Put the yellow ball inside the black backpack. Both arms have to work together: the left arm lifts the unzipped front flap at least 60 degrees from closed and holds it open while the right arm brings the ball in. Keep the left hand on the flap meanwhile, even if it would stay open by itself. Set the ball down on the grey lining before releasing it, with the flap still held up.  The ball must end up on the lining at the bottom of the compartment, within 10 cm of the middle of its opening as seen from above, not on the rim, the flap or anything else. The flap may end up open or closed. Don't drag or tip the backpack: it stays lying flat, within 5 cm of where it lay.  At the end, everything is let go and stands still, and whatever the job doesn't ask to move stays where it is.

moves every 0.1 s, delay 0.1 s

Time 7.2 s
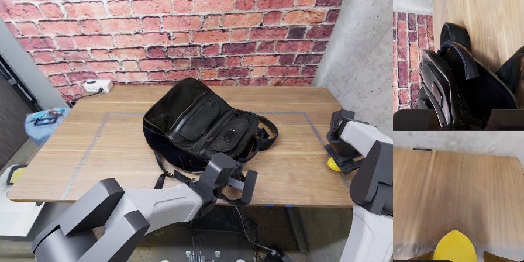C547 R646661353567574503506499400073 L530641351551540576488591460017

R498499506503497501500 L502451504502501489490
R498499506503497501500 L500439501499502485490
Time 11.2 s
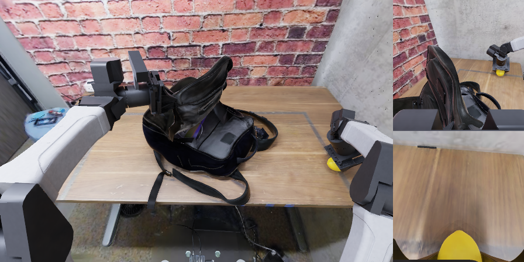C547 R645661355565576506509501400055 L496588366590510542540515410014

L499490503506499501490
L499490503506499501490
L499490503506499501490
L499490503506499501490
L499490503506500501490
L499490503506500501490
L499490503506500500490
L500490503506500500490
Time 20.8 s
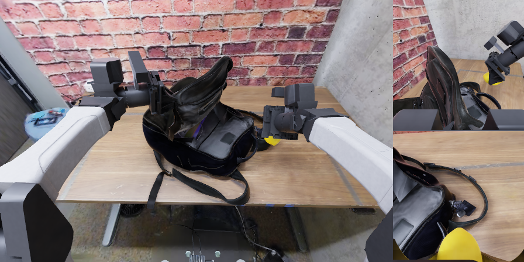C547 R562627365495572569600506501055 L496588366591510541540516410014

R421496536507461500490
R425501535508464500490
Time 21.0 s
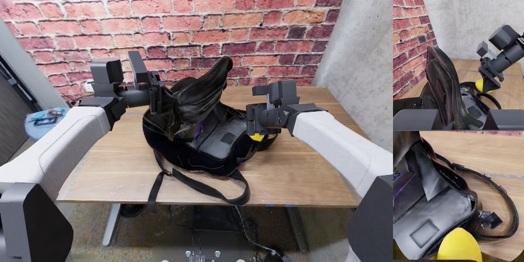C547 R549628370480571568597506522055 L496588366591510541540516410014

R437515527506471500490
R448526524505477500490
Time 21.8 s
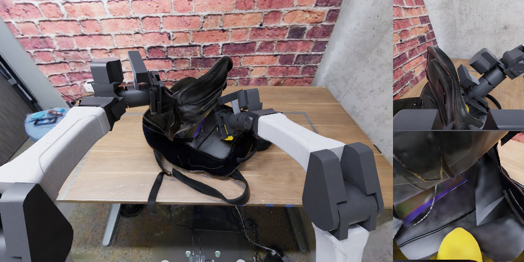C547 R526641379457567561584505553055 L496588366590510541540516410014

R490530502
R492530500497499499490
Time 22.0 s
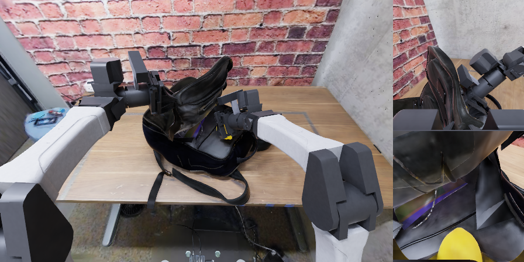C547 R525641380457565562584504554055 L496588366590510542540516410014

R496523499497500498490
R500515500497501498490
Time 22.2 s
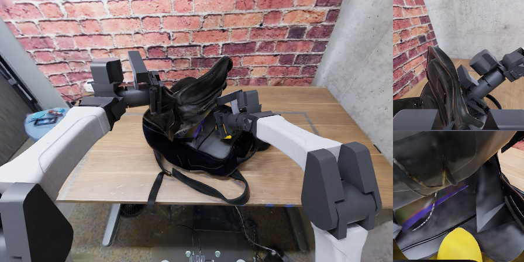C547 R525641381456564563584504554055 L496588366590510542540516410014

R500515499497501498490
R500516499497501498490
R500516499497501498490
R500516499497501498490
R500516499497501498490
R500516499497501498490
R500515499497501498490
R500515499497501499490
R499514499497501499490
R499515499497501499490
R499514499497501499490
R499514498497501499490
R500514498496501499490
R500514498496501499490
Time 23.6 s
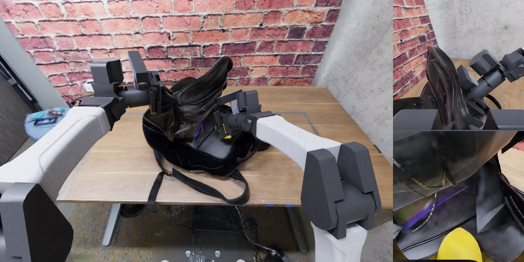C547 R524641381456564563584504554055 L496588366590510542540516410014

R500514498496501499490
R500514498496501499490
R500514497496501499490
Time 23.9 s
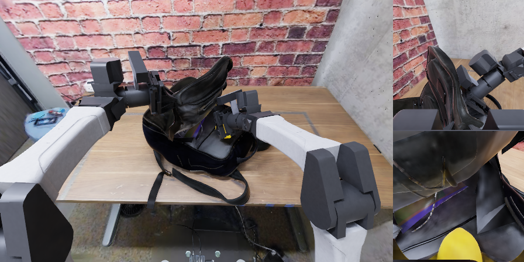C547 R524642381456564563584504554055 L496588366590510542540516410014

R500506498497501499521
R500498499497501499521
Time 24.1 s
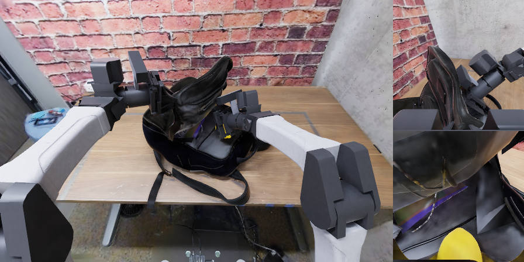C547 R524642381456564563584504554055 L496588366590510542540516410014

R500497499498501499520
R500491498
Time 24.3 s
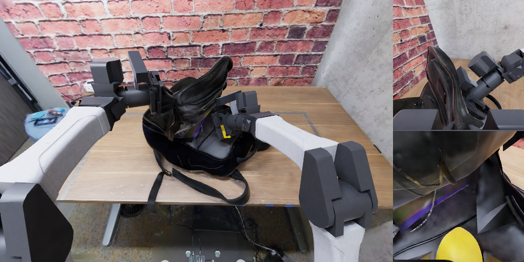C547 R524643382456565562584504554074 L496588366590510542540516410014

R506475492
R511462486
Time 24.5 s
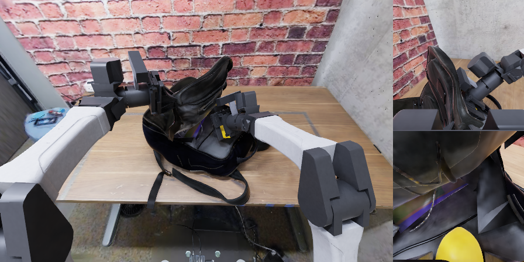C547 R524644382456565562584504554075 L496588366590510542540516410014

R522451475
R532440465499502500500
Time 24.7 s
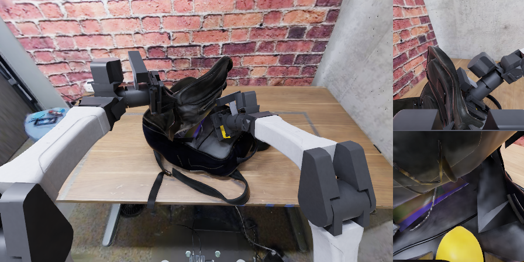C547 R525643381457566561584504555075 L496588366590510542540516410014

R543432456
R553432453
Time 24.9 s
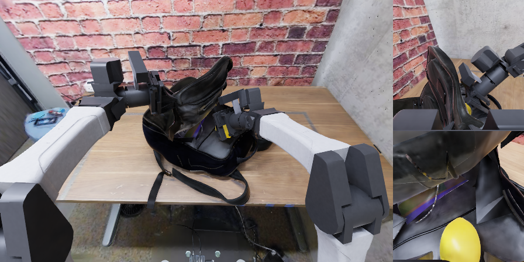C547 R528638376458567561584504554075 L496588366590510542540516410014

R559444451 L511499491504500504490
R560458449 L521498482507499509490
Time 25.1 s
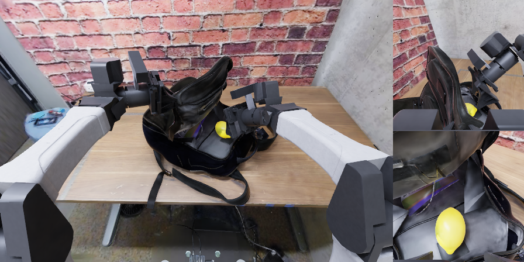C547 R537628371459566563585504552075 L496588366590510542540516410014

R554470450 L531505475513497515490
R548476452499496501500 L536512469517496520490
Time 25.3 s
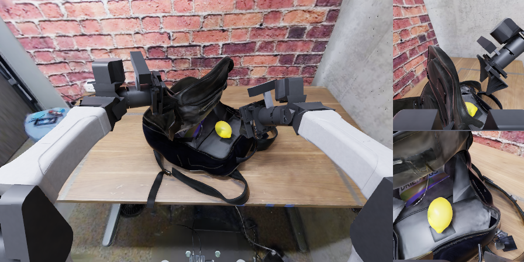C547 R548624366460566564586504550075 L498589365589512543540520411014

R535477460500495501500 L542516468523495523490
R525477465501495501500 L542518471526494525490
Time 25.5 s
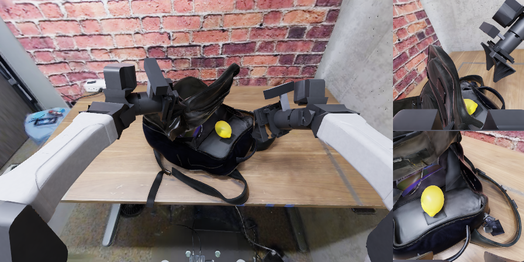C547 R557622361461567563587504550075 L504593361587519547540532414014

R508481477502495501500 L541523474528494526490
R496485486501495501500 L539526477528493526490
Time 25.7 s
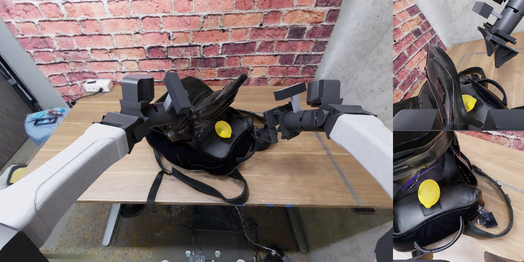C547 R562621358460567562586504551075 L511599357582526551536546419014

R492486489501496501500 L536536483527494527490
R495486490502498502500 L534545487526494527490
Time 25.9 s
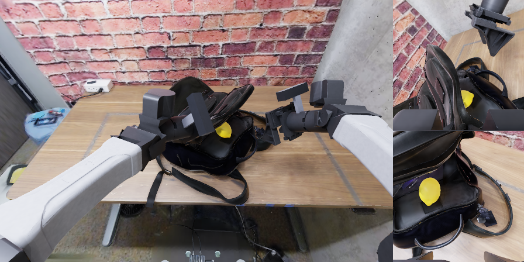C547 R562621357459568561586505552075 L517607353576532556529560426014

R495485491502498502500 L528543491524495525490
R495485492502498501500 L525544494521496523490
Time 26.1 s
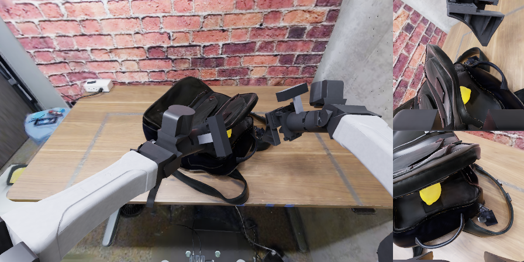C547 R562621357459568561585505552075 L521614352569536563522572434014

R496485492502498501500 L521536496518497519490
R496485492502498501500 L516528497516498515490
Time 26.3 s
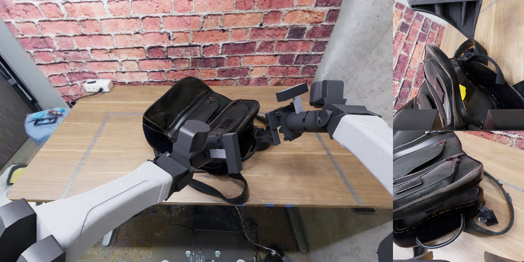C547 R562621357459568561585505552075 L524622351563538567514580441014

R496485492502498501500 L511518497512500510528
R496485492502498501500 L509510497508501506528
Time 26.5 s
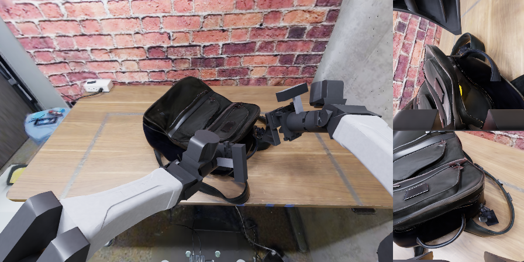C547 R562621357459568561585505552075 L526626351560539570508584447015

R496485492502498502500 L507505497506501503525
R496485492 L505513493
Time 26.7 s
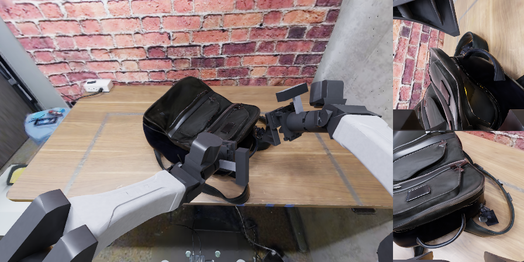C547 R562621356459568561585505552075 L527624352559535573504589454041

R496485492 L505519491497499500500
R496485492 L504522490495499500500
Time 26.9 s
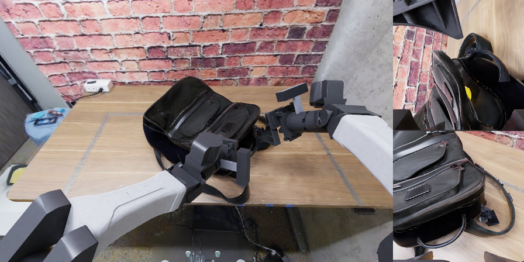C547 R562621356459568561585505552075 L527623353560533573503590457042

R497485492 L496512481495498499500
R497485493 L488503471495498497500
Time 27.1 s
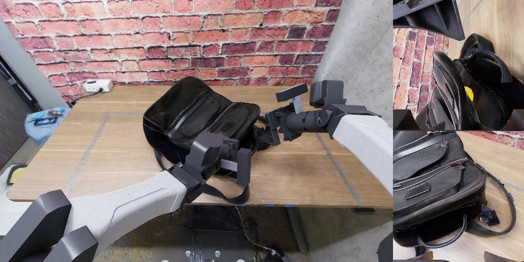C547 R561621356458568560585505553075 L528622353560532574503591458042

R498485493 L478500458494498498500
R498485494 L470498448492498498500
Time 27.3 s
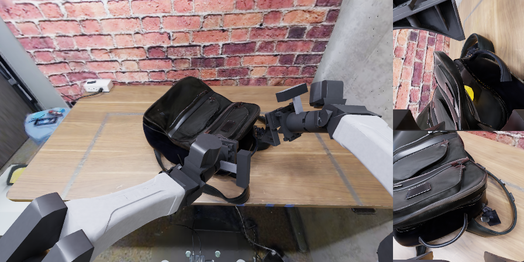C547 R561621356458568560585506553075 L526620351560531574503592460042

R498485494 L469497448491498499500
R498485494 L470505449488498501500
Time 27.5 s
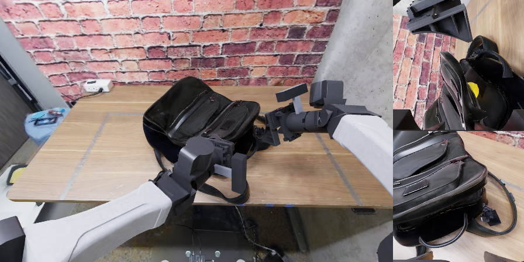C547 R561621356458568560585506553075 L522612345560525576506593464042

R498485494 L475518455485499503500
R498485494 L480534458482500506500
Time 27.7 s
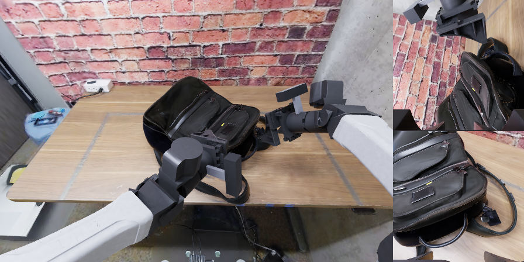C547 R561621356457568560585506553075 L517602340560519577511594469042

R499485494 L486554472479500507500
R499487496 L490567483478500508500
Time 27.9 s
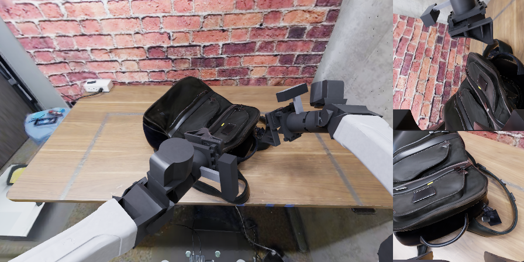C547 R561620355457567560584506553075 L515597337560517578512595470042

R500492498 L494568486479500508500
R500498499 L497565485479500507500
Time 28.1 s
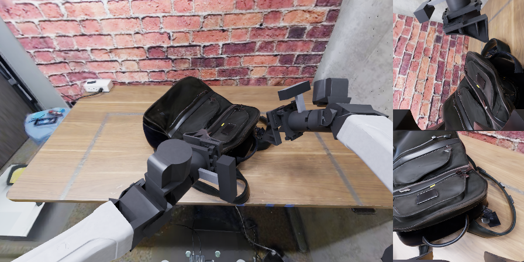C547 R561618355457566561584505554075 L514598336560518578511595469042

L497562486480500506500
L497561486480500506500
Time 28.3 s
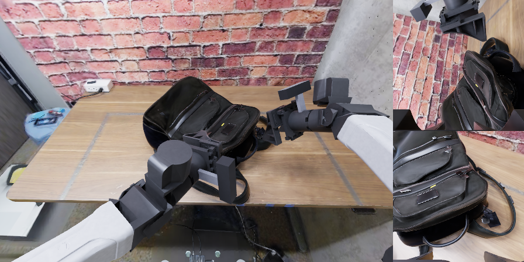C547 R561618355457566561584505554075 L514599336560519578510594469042

L498561486480500506500
L498561486480500506500
L497561486480500506500
L497560486480500506500
L497560486480500506500
L497560486480500506500
L497560486480500506500
L498560486480500506500
L498555486482500505500
